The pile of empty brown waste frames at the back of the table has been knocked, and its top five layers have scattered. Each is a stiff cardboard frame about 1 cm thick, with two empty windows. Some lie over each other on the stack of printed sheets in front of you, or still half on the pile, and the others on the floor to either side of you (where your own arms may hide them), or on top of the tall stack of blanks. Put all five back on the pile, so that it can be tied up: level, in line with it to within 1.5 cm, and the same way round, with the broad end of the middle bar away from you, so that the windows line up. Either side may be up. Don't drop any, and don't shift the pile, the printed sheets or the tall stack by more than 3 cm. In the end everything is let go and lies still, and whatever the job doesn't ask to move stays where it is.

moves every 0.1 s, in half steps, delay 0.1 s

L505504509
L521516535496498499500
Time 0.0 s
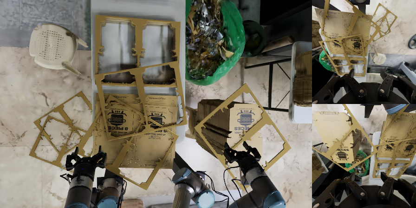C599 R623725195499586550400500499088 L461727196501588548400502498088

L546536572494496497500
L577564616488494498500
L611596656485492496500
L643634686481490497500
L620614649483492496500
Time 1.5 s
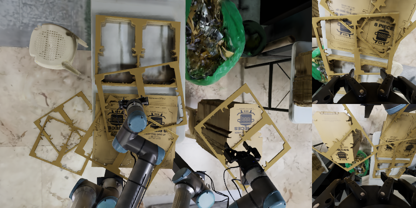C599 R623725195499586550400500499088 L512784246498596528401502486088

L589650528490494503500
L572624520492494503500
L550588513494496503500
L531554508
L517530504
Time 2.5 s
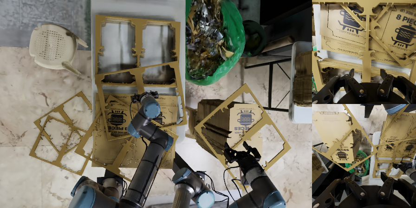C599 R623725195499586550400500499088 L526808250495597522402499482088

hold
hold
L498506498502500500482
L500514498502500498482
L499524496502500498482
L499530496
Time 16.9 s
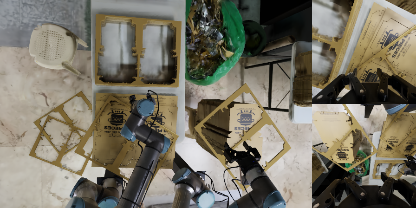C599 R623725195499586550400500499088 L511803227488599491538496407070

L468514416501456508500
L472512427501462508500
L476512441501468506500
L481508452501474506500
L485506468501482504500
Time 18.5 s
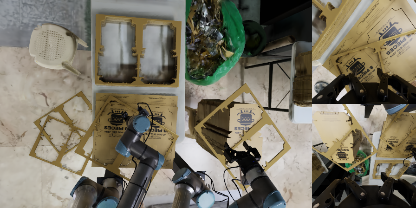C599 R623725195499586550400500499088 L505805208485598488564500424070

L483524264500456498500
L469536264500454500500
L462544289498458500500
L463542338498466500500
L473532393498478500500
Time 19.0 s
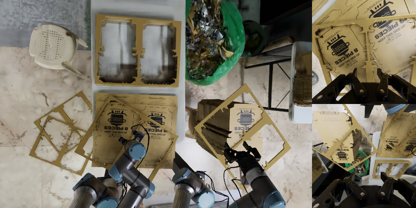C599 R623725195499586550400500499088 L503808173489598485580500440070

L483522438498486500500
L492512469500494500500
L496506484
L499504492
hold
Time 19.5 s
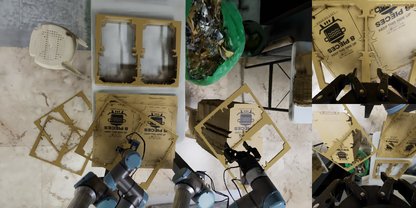C599 R623725195499586550400500499088 L500811163490598484585500447070

hold
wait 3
L500508502
L499518504
L499528504
L498534502498498500500
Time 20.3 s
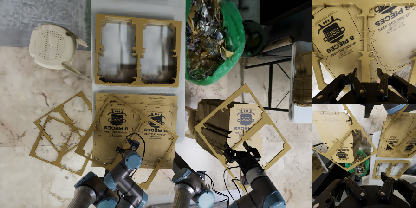C599 R623725195499586550400500499088 L500812162490598484585500447070

L498538502
L498538502
L498540502
L498540502
L498540500
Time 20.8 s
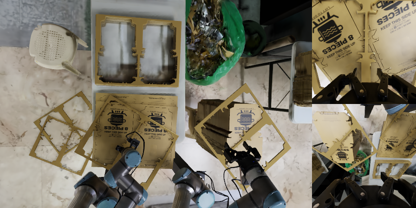C599 R623725195499586550400500499088 L500818163490598484585499447070

L498540500
L498538500
L498534500
L498528500
L498522500
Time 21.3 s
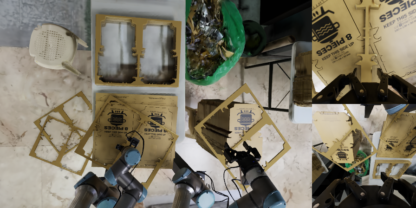C599 R623725195499586550400500499088 L500823163490598484585499447070

L498514500
L498510500
L498506500
hold
L498502500500500500460
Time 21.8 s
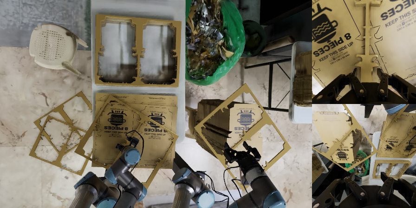C599 R623725195499586550400500499088 L500826163490598484585499447070

L498500500500500500460
L498498500500500500460
hold
L500494500500500500460
L500494500500500500460
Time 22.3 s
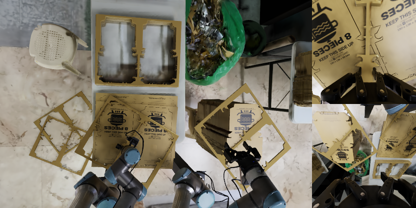C599 R623725195499586550400500499088 L500826163490598483585499447040

L500490500500500500460
L502486500502500500460
L502476502
L502466502
L502458502
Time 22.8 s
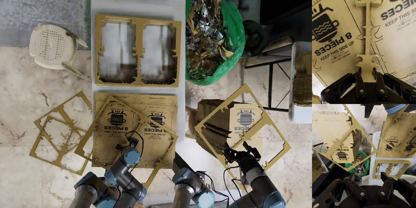C599 R623725195499586550400500499088 L499824163490598484585499447040

L502454502
L502450502
L502450502
L502448502
L502448502
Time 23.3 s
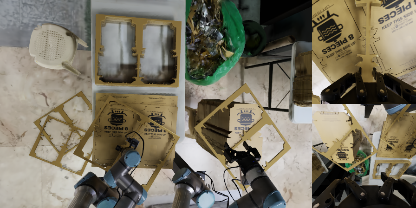C599 R623725195499586550400500499088 L499818163490598484585500447040

L502456502
L502456502
L502456502
L502454502
L502452502
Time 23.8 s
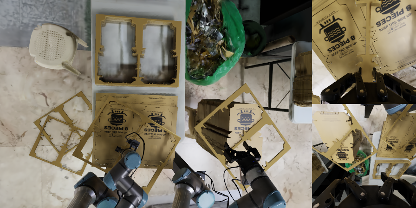C599 R623725195499586550400500499088 L499811163490598484585500447040

L502450500
L502448500
L502448500
L502450502
L502462502
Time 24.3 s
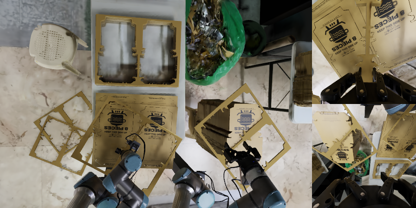C599 R623725195499586550400500499088 L499805163490598484585500447040

L502474502
L502484502
L502490502
L500494502
L500498500
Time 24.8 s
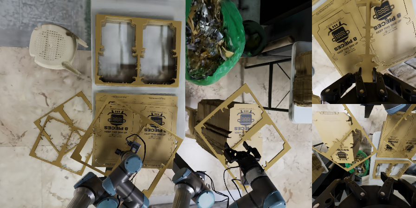C599 R623725195499586550400500499088 L499800163490598484585500447040

hold
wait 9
L502498502
L505496507500502500490
L510490515500506498490
L517484524499512496490
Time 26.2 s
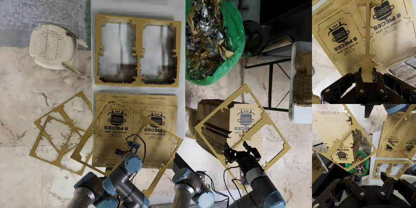C599 R623725195499586550400500499088 L500800163490598484585500447040

L523478535499518496490
L530472544499524494490
L536466556501530492490
L542462567501534492490
L547458578501540490490
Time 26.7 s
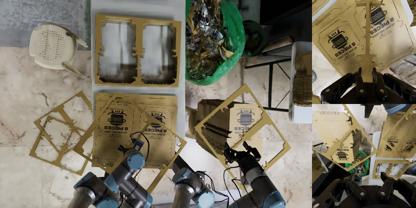C599 R623725195499586550400500499088 L503796168491598485579498439040

L553456590503544490490
L557454601503548490490
L560452611502554488490
L563452620502558488490
L565452630504562487490
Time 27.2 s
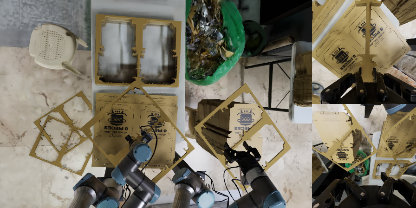C599 R623725195499586550400500499088 L511790181493599487562494422040

L566454638504564487490
L565458648507566489490
L564462657507570489490
L561466663507572489490
L558470672507574489490
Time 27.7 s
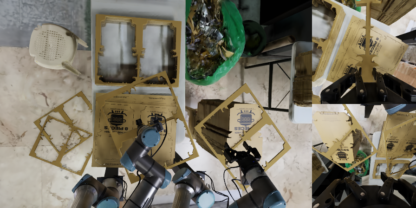C599 R623725195499586550400500499088 L521783202496600491533493406040

L555476676507576491490
L552482681509578491490
L548490685509580493490
L543496688509580495490
L537504691509582495490
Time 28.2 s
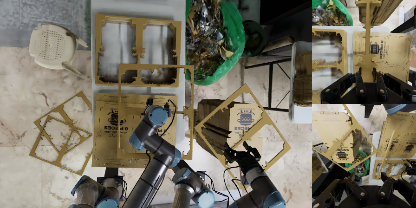C599 R623725195499586550400500499088 L530780228498600496493496400040

L529510692512582496490
L523516691512582496490
L515524690512580498490
L508530687512580500490
L501536682512578500490
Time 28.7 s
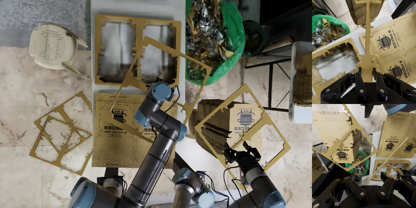C599 R623725195499586550400500499088 L534782257500600502452502412040

L494540676512578502490
L490544671510576503490
L483548664511574505490
L478552657511572505490
L472554647511568507490
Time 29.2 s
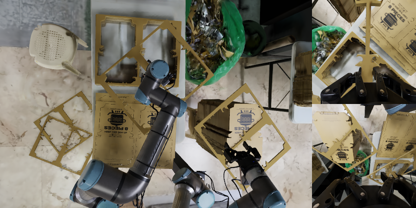C599 R623725195499586550400500499088 L534788283501600507421505438040

L469556640511566507490
L468556630511562507490
L464556620509558507490
L463554610509556507490
L464552600509552509490
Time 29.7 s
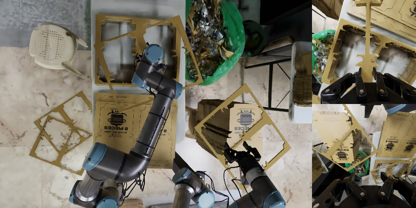C599 R623725195499586550400500499088 L530796302501599512406505466040

L464550590507548509490
L465546580507542507490
L467542569507538507490
L470538559505532505490
L475532550505526505490
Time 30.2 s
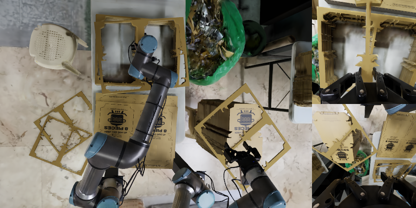C599 R623725195499586550400500499088 L525803316501599516400502491040

L479524539505520503490
L484516529503514504490
L488510518502510502490
L493506511
L495502505
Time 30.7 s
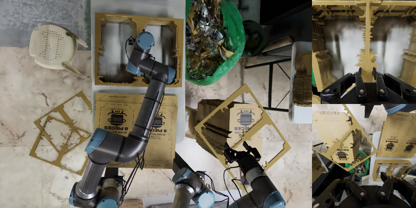C599 R623725195499586550400500499088 L522807322500598518400500502040

L496500503
hold
hold
hold
hold
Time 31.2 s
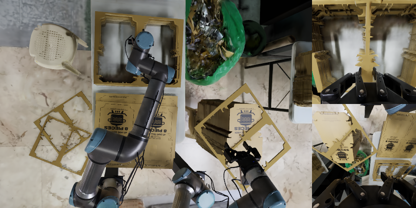C599 R623725195499586550400500499088 L522808322500598518400500504040

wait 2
L500508500
L500514502
L502522502
L502528502
L502534500
L502534500
L500536500
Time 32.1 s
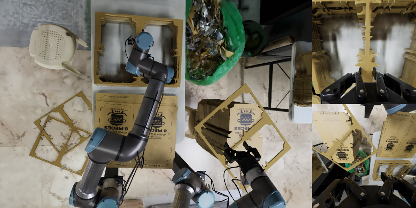C599 R623725195499586550400500499088 L522810323501598518400500504040

L500536500
L500534500
L500532500
L500528500
L500524500
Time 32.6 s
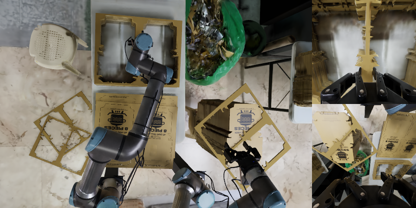C599 R623725195499586550400500499088 L522815323501598518400500504040

L502518500498500500530
L502512500498500500530
L502508500498500500530
L502504500498500500530
L500498500498500500523
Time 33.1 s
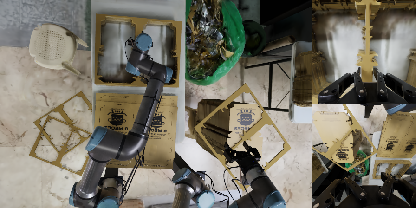C599 R623725195499586550400500499088 L522817323500598518400500504055

L500494500500500500507
L500482500
L500470500
L500460500
L500448500
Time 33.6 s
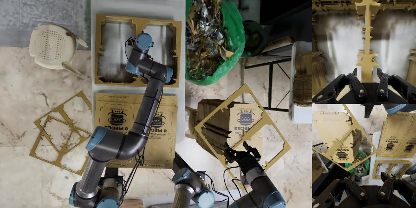C599 R623725195499586550400500499088 L522817322500599517400500504070

L500444500
L500456500
L500466500
L500478500
L500486500
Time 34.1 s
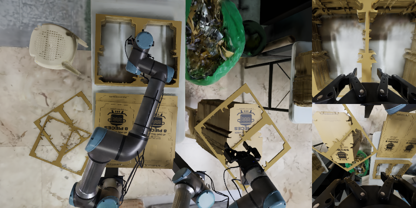C599 R623725195499586550400500499088 L522811322500599517400500504070

L500490502
L500496502
hold
hold
hold
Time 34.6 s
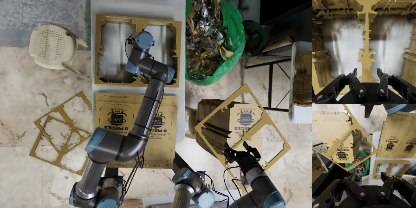C599 R623725195499586550400500499088 L522809323501598518400500504070

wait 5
L500504498
L482502499498496500500
L431500496498486500500
L355496490498470500500
L264492475498450500500
L291484477500456500500
L227484454500442500500
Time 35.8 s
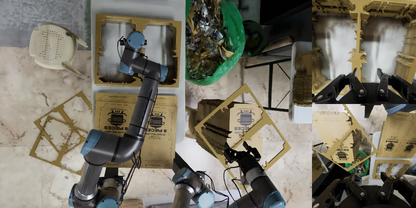C599 R623725195499586550400500499088 L507810322498599516400500493070

L290486459502456500500
L223486426502440500500
L285488437502452500500
L215490395502436500500
L280490414502450500500
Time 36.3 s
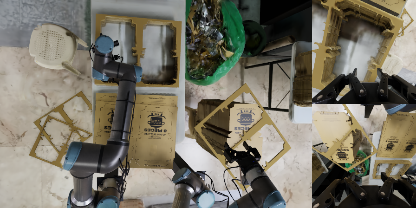C599 R623725195499586550400500499088 L470809314494599516406500466070

L216492364502434500500
L282492389500448500500
L232496334500432502500
L298496367500448502500
L258498314502434502500
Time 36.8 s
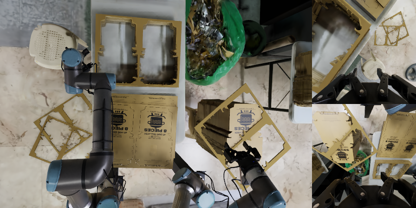C599 R623725195499586550400500499088 L433809296489599513420499439070

L320498354502450502500
L293502307502438502500
L348500350502454502500
L332502313502446502500
L336504297502444502500
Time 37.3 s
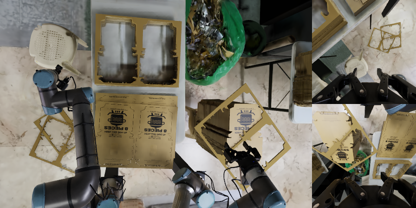C599 R623725195499586550400500499088 L403809271485598510441499419070

L372502334502454500500
L387504340502456500500
L418502376502466500500
L445500413502476500500
L466498446500486502500
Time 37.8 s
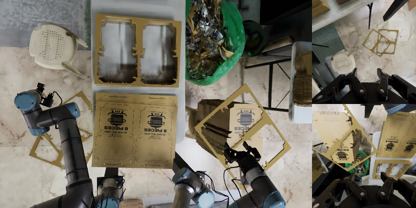C599 R623725195499586550400500499088 L385811248483598507461500408070

L482496470500492502500
L490496487
L495494495
L498494498
L498494500
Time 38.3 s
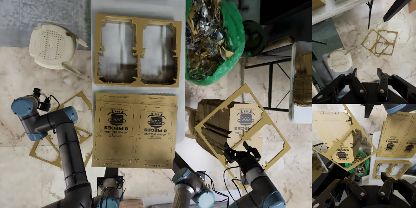C599 R623725195499586550400500499088 L381811242482598506467499406070

L500496500
hold
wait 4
L496508501
L480530503500494498500
L458562502500486498500
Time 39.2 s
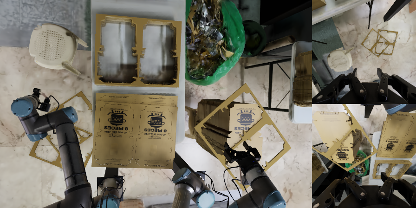C599 R623725195499586550400500499088 L380810242482598506467500406070

L429606500500476498500
L398652496500466498500
L372700484500456498500
L350748465500446498500
L378704467500456500500
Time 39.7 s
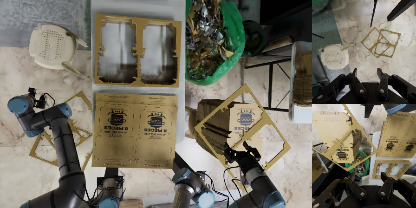C599 R623725195499586550400500499088 L371824242482598504477500403070

L367736444500450500500
L405676453500464500500
L388724425500454500500
L416672437500466500500
L400732403500454500500
